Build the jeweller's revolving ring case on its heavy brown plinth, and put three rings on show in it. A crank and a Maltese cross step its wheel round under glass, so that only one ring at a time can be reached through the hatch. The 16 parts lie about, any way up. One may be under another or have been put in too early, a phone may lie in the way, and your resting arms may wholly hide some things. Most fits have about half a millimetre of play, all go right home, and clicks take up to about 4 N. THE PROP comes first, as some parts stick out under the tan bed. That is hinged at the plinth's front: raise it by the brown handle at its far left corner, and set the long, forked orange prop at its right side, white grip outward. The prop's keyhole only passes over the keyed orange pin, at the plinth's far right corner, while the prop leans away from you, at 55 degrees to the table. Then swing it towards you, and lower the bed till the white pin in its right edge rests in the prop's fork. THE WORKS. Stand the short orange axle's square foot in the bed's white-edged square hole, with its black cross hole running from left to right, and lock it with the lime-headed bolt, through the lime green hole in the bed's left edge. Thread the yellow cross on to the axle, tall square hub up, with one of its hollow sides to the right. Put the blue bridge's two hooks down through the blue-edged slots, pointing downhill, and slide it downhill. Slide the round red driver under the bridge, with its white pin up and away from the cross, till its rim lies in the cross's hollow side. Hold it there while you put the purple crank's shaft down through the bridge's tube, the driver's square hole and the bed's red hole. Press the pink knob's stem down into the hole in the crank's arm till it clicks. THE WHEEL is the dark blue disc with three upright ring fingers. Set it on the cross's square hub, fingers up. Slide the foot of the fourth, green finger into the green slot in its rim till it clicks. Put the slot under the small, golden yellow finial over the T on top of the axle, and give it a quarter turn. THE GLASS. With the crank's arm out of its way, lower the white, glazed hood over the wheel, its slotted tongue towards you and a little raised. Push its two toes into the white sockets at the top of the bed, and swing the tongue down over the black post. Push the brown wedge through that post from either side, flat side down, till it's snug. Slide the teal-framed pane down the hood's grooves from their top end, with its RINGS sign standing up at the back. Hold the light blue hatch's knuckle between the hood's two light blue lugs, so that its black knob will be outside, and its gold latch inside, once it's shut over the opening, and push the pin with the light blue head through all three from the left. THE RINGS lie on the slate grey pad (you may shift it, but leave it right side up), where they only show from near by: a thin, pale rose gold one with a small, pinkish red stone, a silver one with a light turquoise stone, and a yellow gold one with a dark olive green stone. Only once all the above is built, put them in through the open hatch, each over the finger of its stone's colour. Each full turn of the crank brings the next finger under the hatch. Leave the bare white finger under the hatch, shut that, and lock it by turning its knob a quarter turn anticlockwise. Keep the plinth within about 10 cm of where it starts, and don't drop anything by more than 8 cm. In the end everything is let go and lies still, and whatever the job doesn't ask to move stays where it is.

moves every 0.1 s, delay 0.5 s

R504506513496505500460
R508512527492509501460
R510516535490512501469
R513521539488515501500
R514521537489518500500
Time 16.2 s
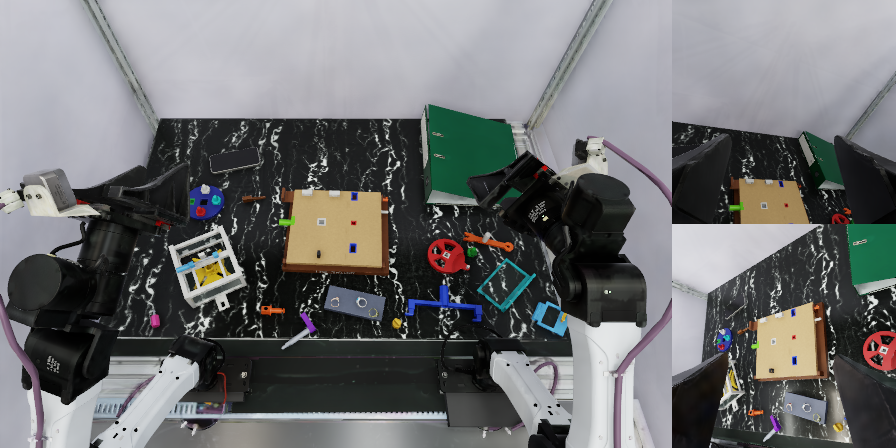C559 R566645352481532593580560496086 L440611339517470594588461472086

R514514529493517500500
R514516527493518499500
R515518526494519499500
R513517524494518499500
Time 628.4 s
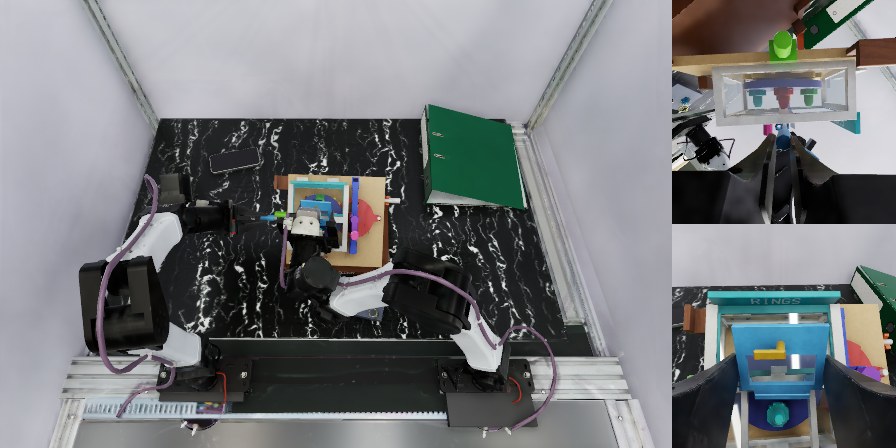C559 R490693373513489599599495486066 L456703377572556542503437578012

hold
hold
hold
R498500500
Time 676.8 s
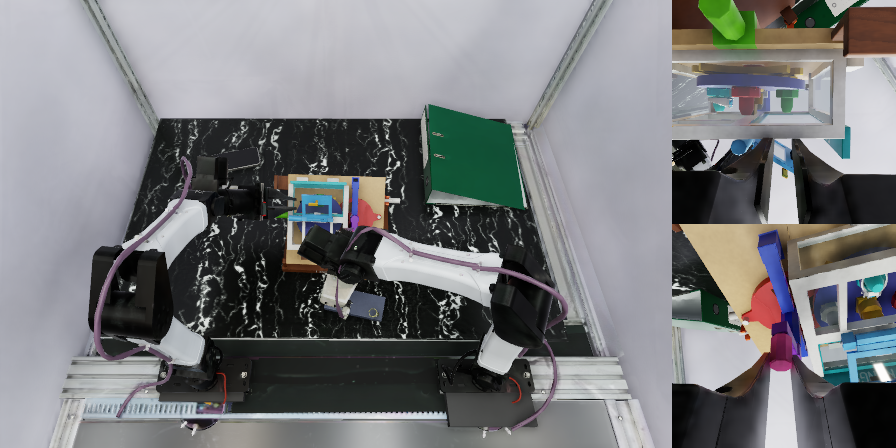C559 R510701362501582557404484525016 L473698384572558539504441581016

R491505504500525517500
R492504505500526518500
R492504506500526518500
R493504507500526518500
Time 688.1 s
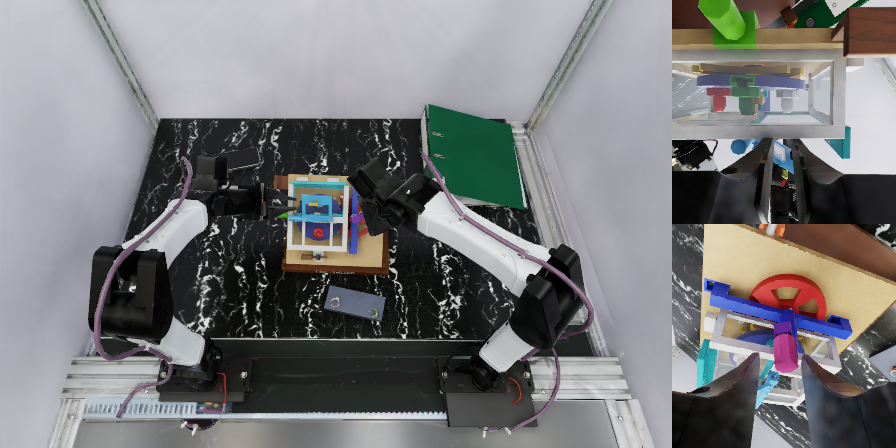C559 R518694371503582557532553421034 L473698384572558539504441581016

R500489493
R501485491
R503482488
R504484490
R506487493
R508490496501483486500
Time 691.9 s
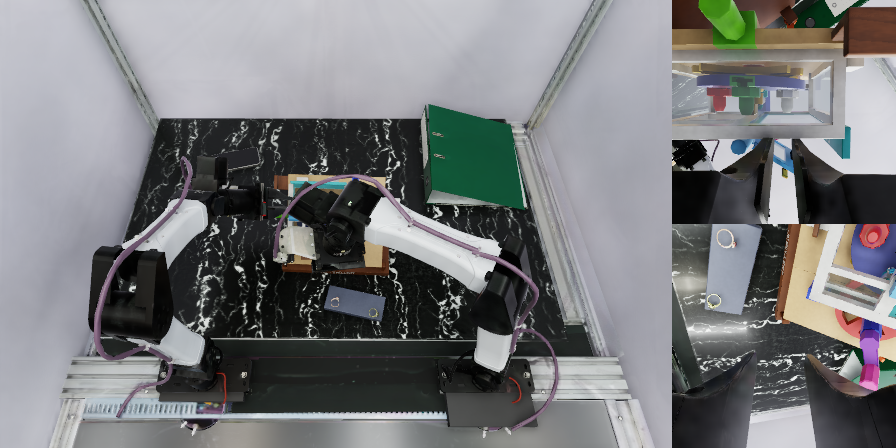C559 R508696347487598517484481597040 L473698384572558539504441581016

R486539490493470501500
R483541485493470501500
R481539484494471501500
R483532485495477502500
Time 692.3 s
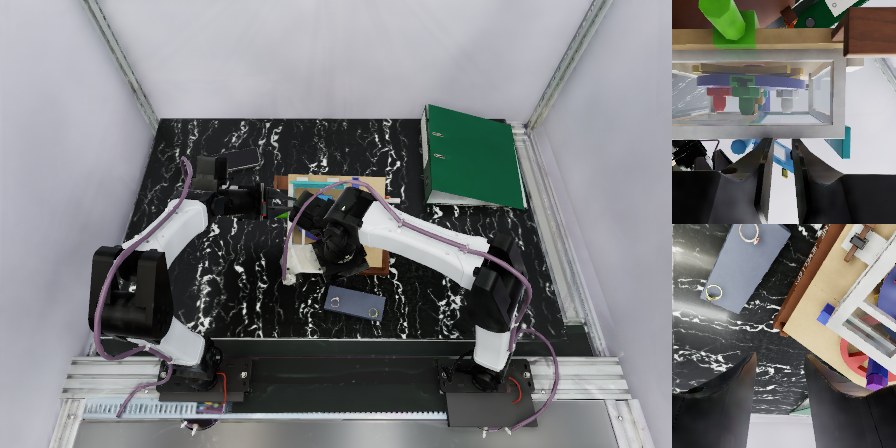C559 R507704346490599507459490591040 L473698384572558539504441581016

R486528485495481502500
R489524487496484502500
R490522487496486502500
R492522487496488501500
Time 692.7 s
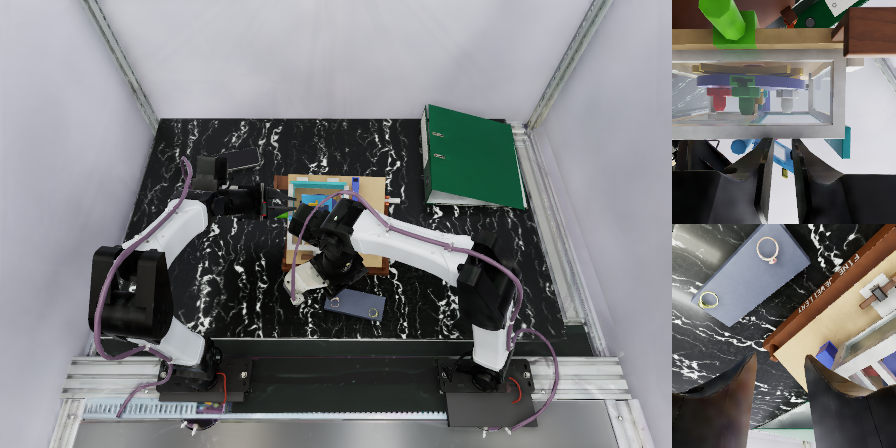C559 R505714345492600499438496578040 L473698384572558539504441581016

R494519488496490500500
R495517489496491500500
R497516490496493500500
R498516489496494500500
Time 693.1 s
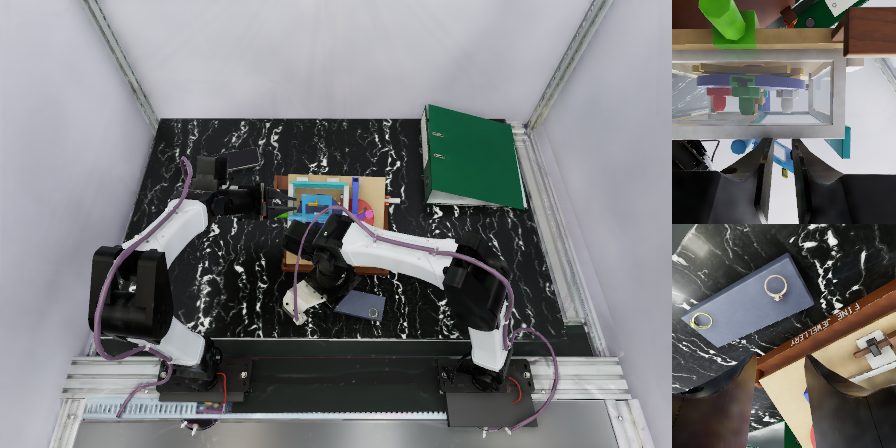C559 R501721341492600495425497566040 L473698384572558539504441581016

R499517488496494500500
R499516488496494500500
R500514490496495500500
R500511493496496500500
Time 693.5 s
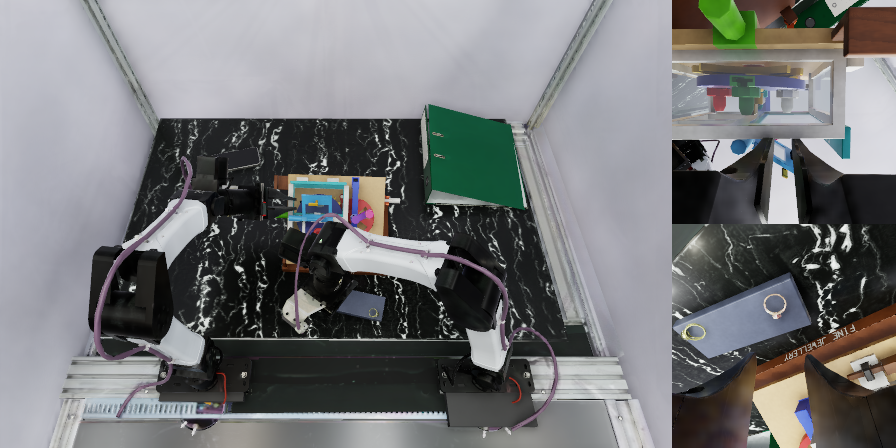C559 R499724339492599494419497559040 L473698384572558539504441581016

R501510494496497500500
R502509494496498500500
R502508494497498500500
R503508493497498499500
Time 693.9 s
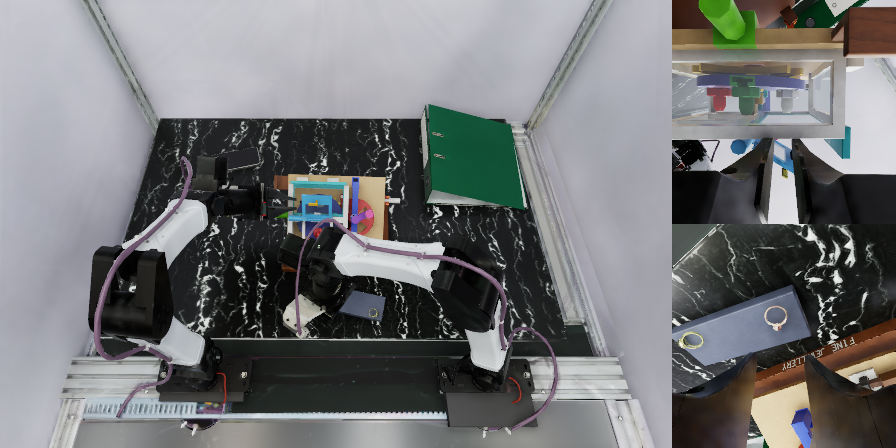C559 R498726338492599493417498556040 L473698384572558539504441581016

R503507494497499499500
R501504496
R500502497
hold
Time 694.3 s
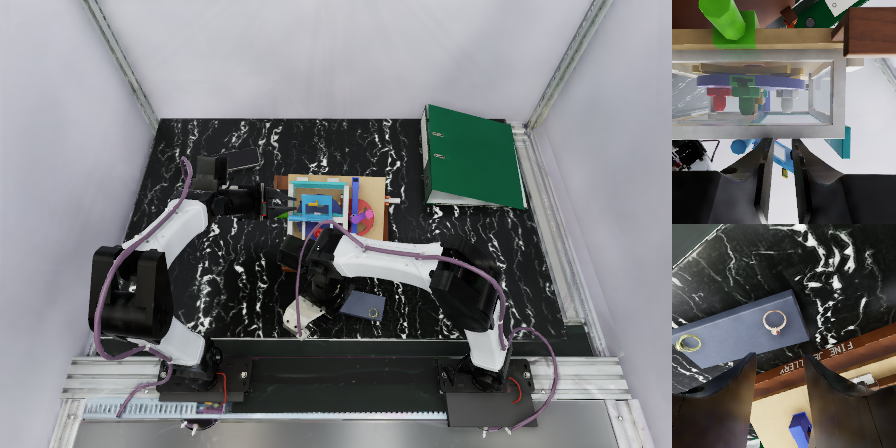C559 R497727338492599492416497555040 L473698384572558539504441581016

hold
hold
hold
R500502500500500500495
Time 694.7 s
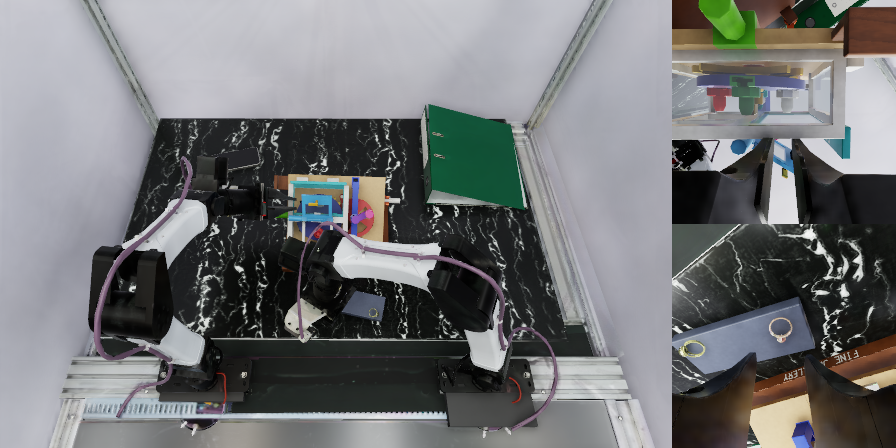C559 R498729336493599490416499554040 L473698384572558539504441581016

R500504500500500500495
R500507500
R499510500500499500500
R498511500
R498512500
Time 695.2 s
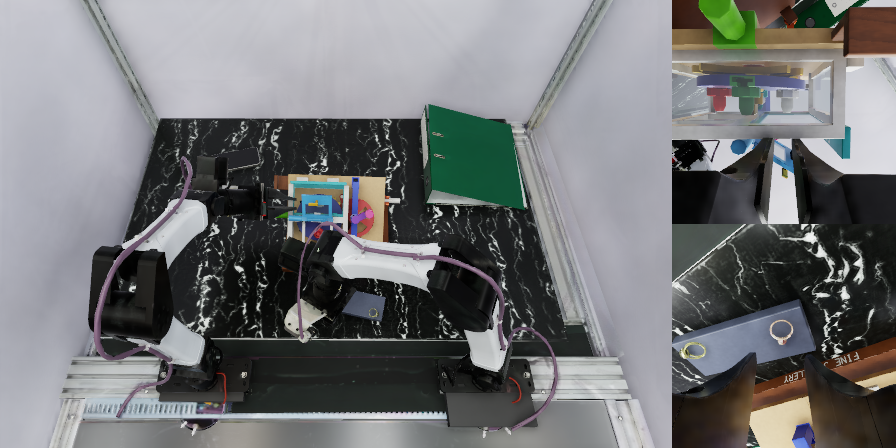C559 R498729336493599489416499554039 L473698384572558539504441581016

R498508500
R497507500501499501500
R497507501
R497506501
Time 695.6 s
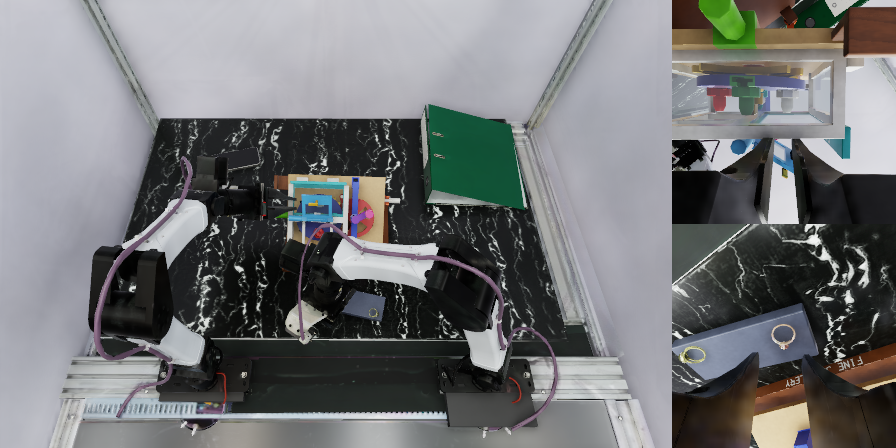C559 R498731336493599489416500554035 L473698384572558539504441581016

R498505501
R498503501
R499502501
R499503501
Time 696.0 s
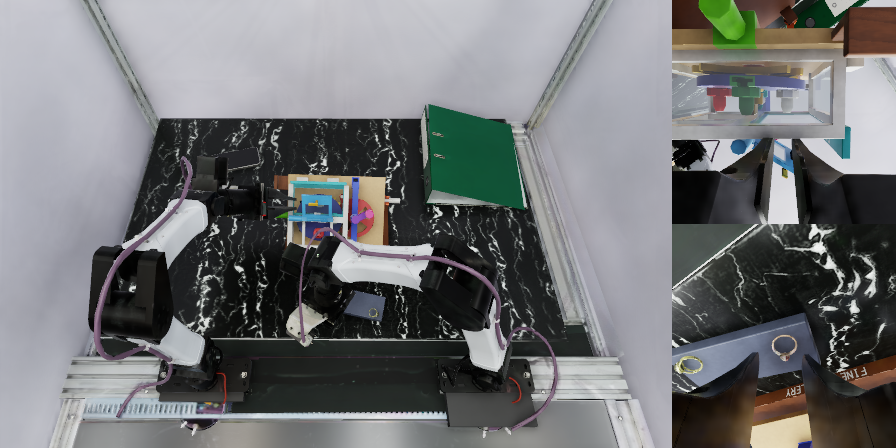C559 R498734336493599489415500553035 L473698384572558539504441581016

R500503501
R499503501
R499502501
R499502501
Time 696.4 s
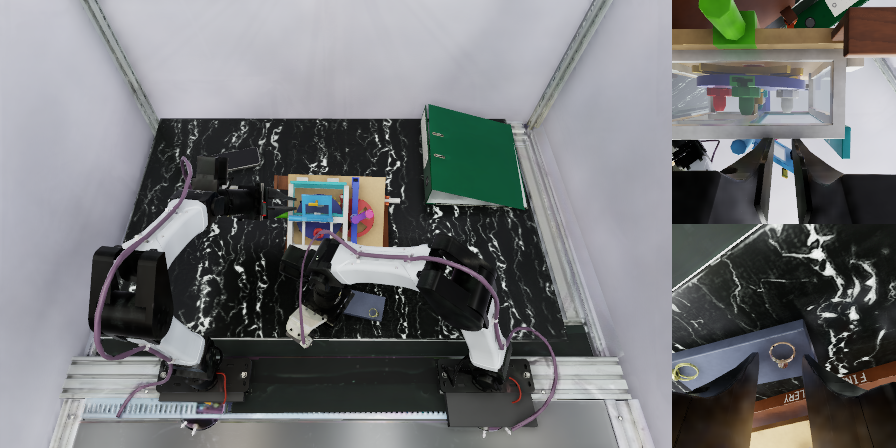C559 R498736336493599489415500553035 L473698384572558539504441581016

hold
hold
hold
hold
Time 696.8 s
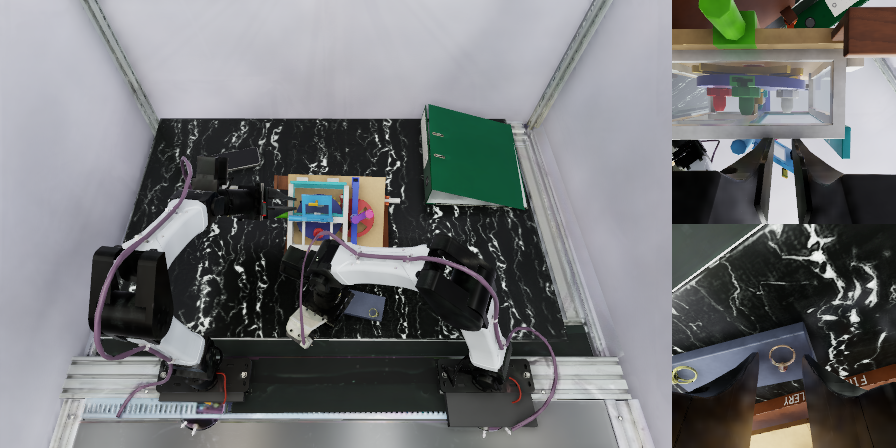C559 R498736335493599489415499553035 L473698384572558539504441581016

hold
R501501501
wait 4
R500499501500500500479
R500499501500500500479
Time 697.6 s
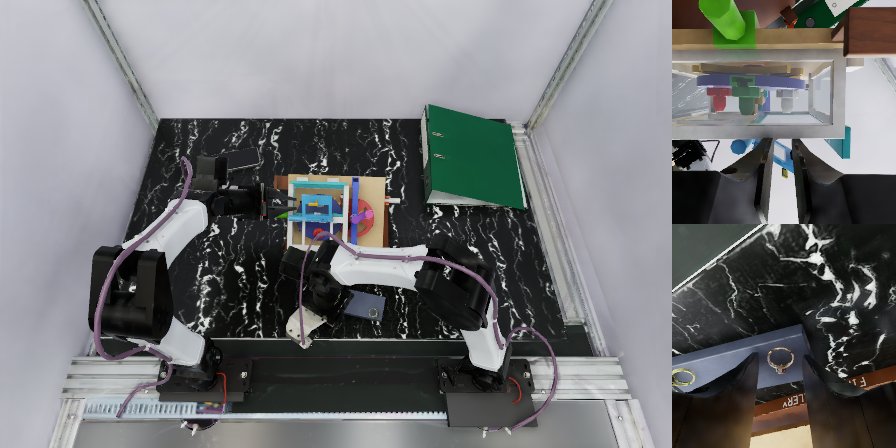C559 R497737336493599489415499553035 L473698384572558539504441581016

R500499501500500500485
R500499501500500500495
R500499500500500500495
R500499500500500500495
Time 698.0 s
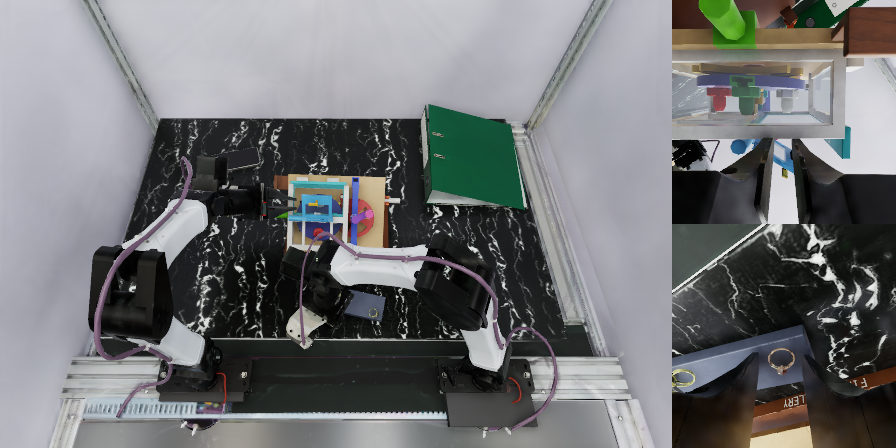C559 R498737335493599489415499552033 L473698384572558539504441581016

R500496500500500500505
R500493501
R501487501
R499481502
R500475502
R499471503
R501475502
R501479502
R502483501
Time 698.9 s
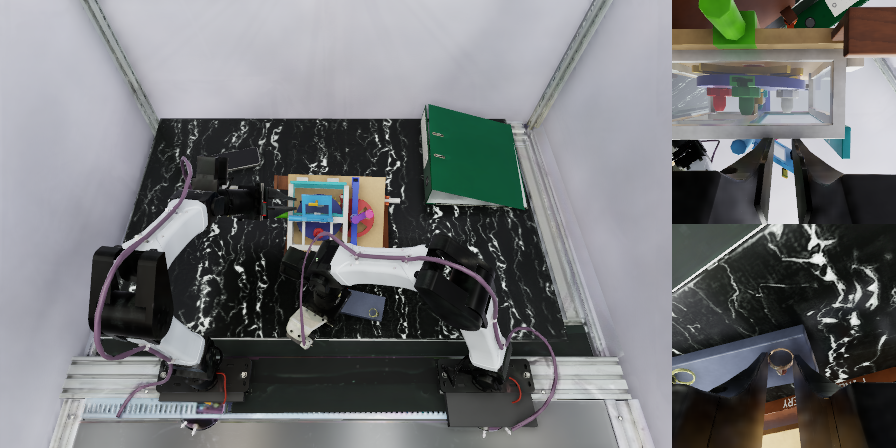C559 R498737335493599489415500552020 L473698384572558539504441581016

R501484502
R499484502501501503500
R499484503501501503500
R498485503501501503500
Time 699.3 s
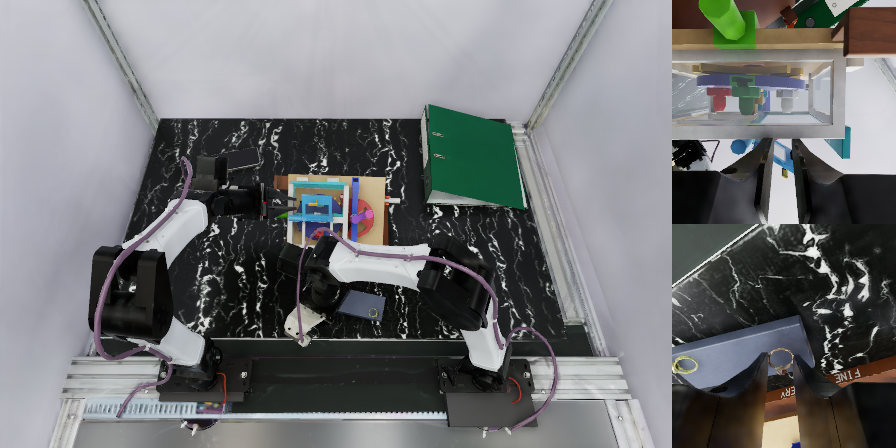C559 R497734336494599489414501551020 L473698384572558539504441581016

R498488503
R500495502
hold
R502503501
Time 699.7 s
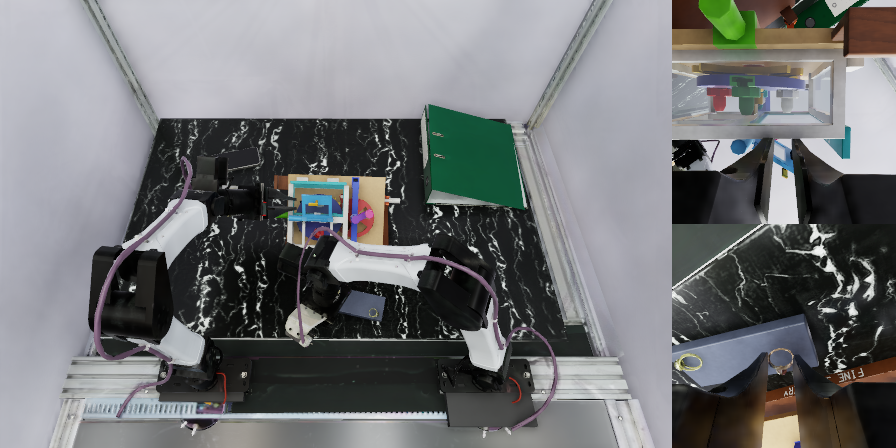C559 R498733335495599488414502551020 L473698384572558539504441581016

R501503500
R501503499
R500503499
R500503499
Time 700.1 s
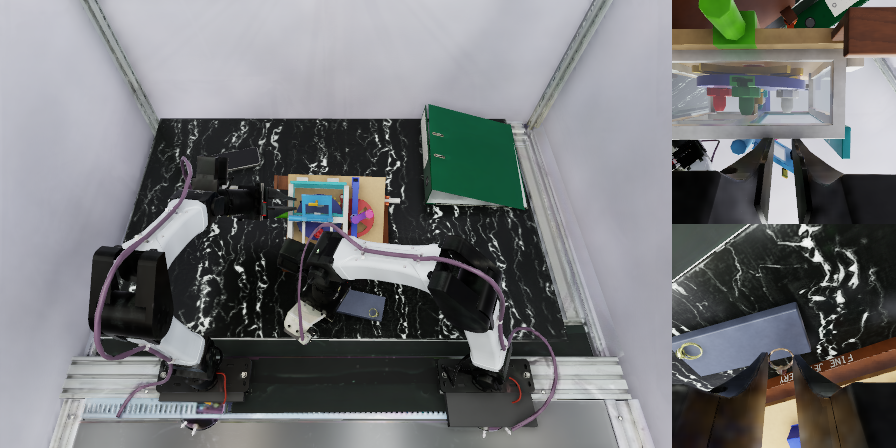C559 R497729336492599490414498551020 L473698384572558539504441581016

R500503499
R500503499
R500503499
R500503499
R500503499499515498500
R500503499497530496500
R500503499496544495500
R499502500496551494500
R502502500495555494500
R503501499495557493500
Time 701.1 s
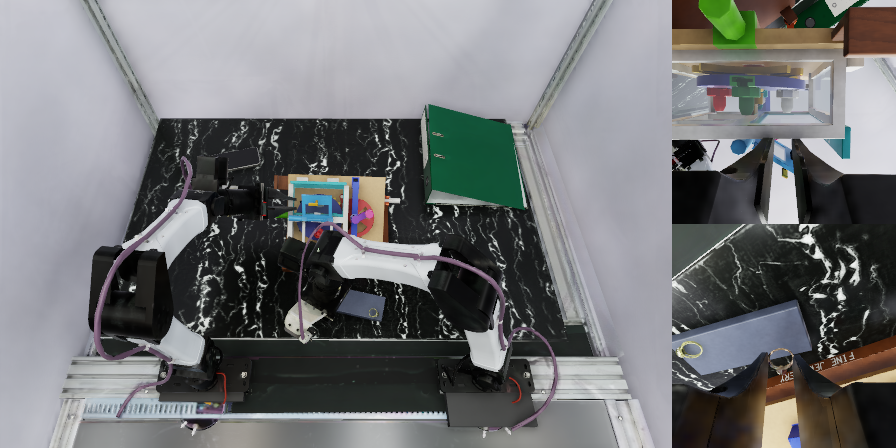C559 R497729336492599490415498552020 L473698384572558539504441581016

R499493504498548498500
R495485509502538502500
R492477514506531506500
R491472519510528508500
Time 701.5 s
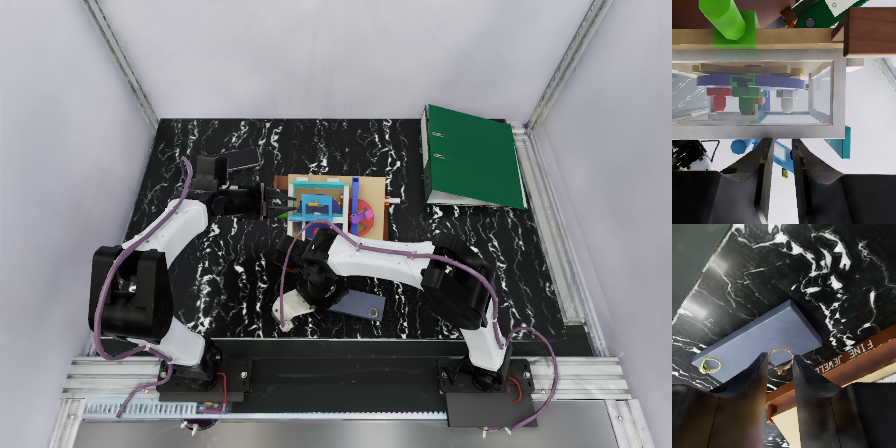C559 R497729336491599490438502578020 L473698384572558539504441581016

R492468522513528509500
R491463525515528511500
R490463527516529513500
R490466528516529513500
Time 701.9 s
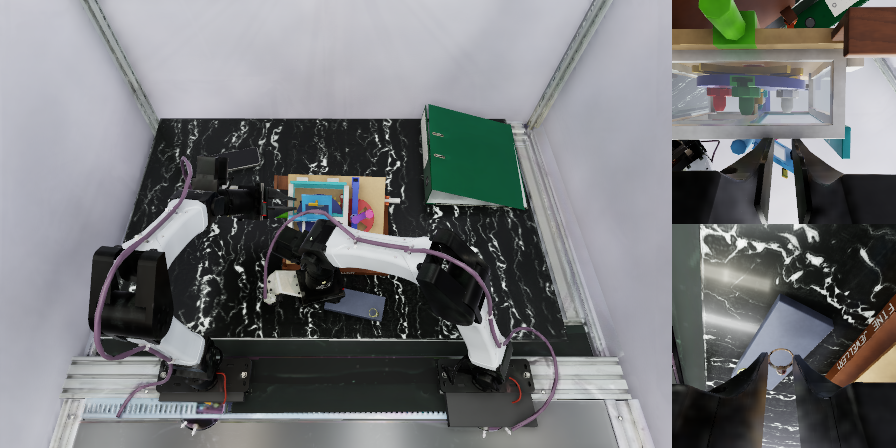C559 R498728337490599491476506597020 L473698384572558539504441581016

R491469528515530512500
R493472526515530511500
R494473526514530511500
R494472526515530512500
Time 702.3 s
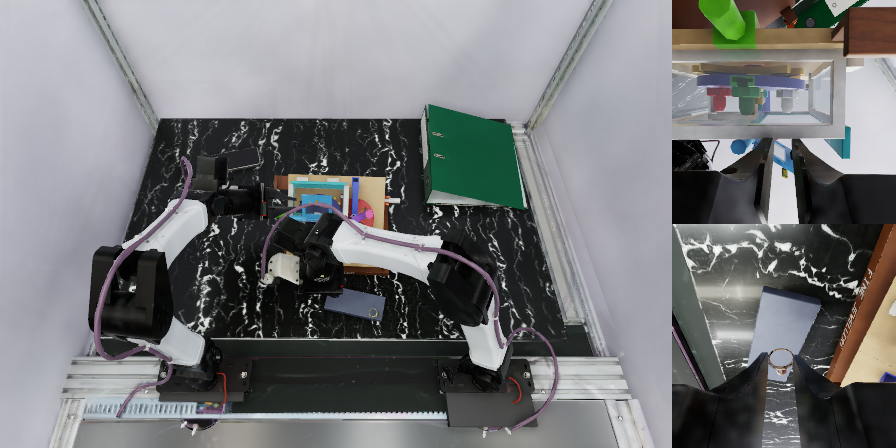C559 R498723340486599500500500600020 L473698384572558539504441581016

R494472526515531513500
R494472527515531513500
R495474526515531513500
R496476526515531513500
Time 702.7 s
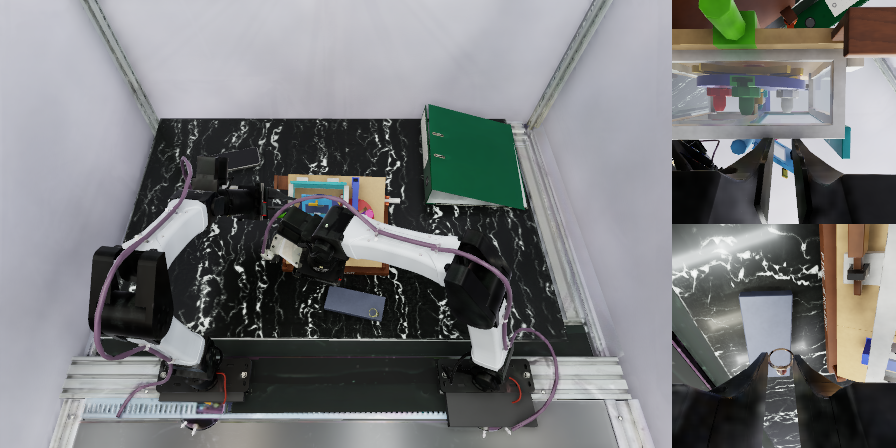C559 R497717344481597514525491596020 L473698384572558539504441581016

R496476526515531513500
R496476526515531514500
R496477525515531514500
R496477525516531514500
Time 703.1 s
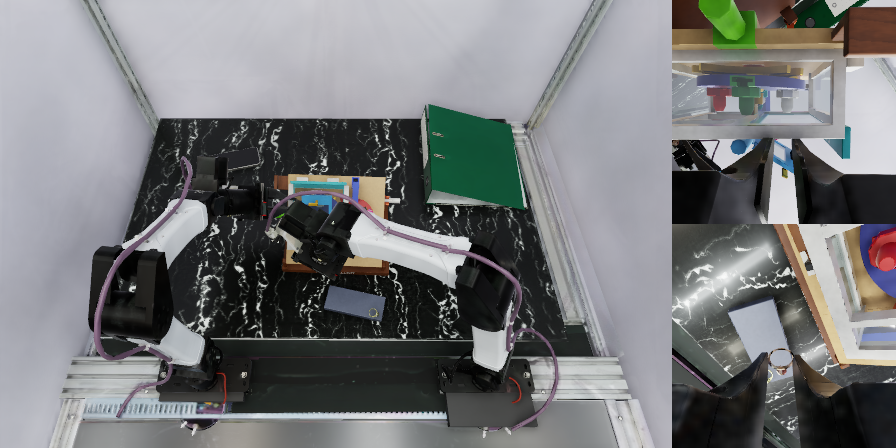C559 R497712348480594527549486586020 L473698384572558539504441581016

R496478525516531514500
R495477524517531515500
R494477523517531515500
R493477523518531515500
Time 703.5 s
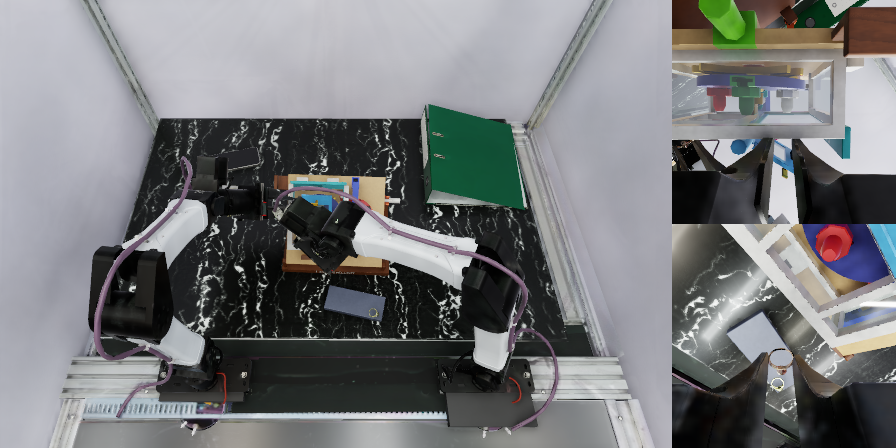C559 R497709351482590538570484570020 L473698384572558539504441581016

R491478522518530515500
R489478522519530515500
R485480522520528515500
R482482520520526514500
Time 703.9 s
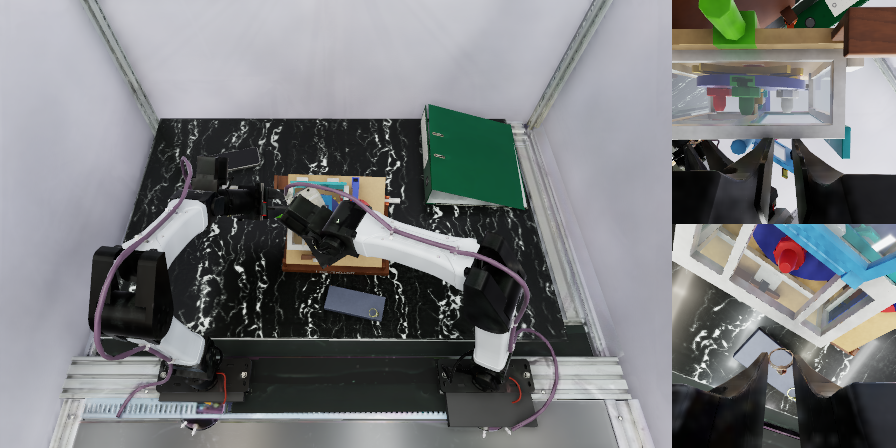C559 R497707355487586550586486548020 L473698384572558539504441581016

R484488518518521511500
R485494517516517508500
R487495515514513506500
R486495515514511505500
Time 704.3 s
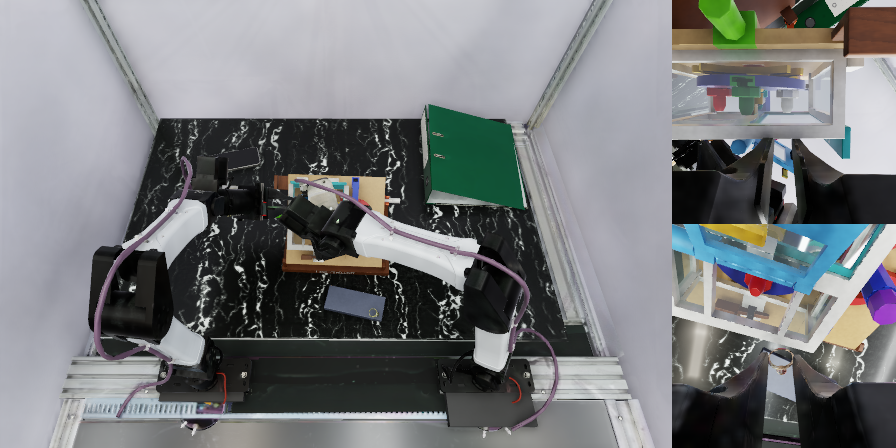C559 R497705358494580560597490523020 L473698384572558539504441581016

R485495514513510505500
R486494513512508504500
R488492511511507504500
R490491510510505503500
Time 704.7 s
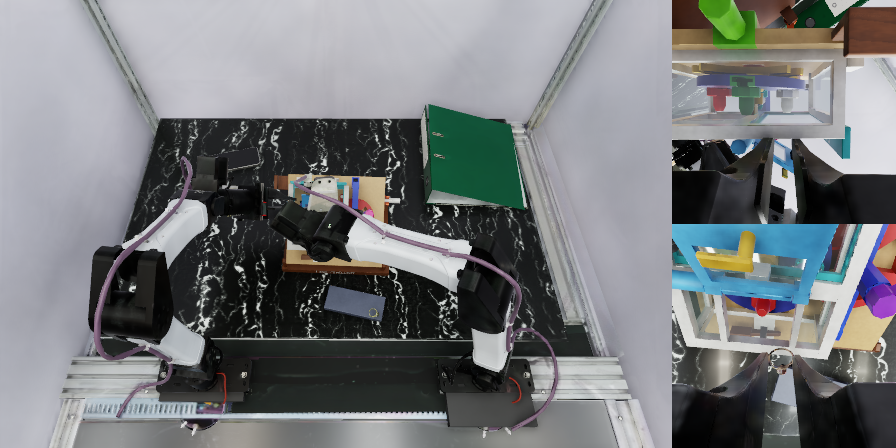C559 R494704361499573568600496505020 L473698384572558539504441581016

R492490509510504503500
R492490508509503502500
R493491507509503502500
R493491507508502502500
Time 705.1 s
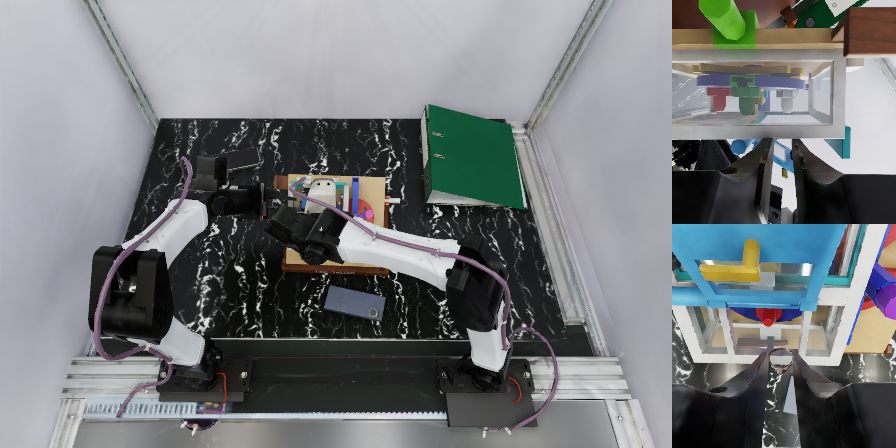C559 R492706362503570571600498498020 L473698384572558539504441581016

R493493507507502501500
R496494506506502501500
R498496505504502500500
R501499502
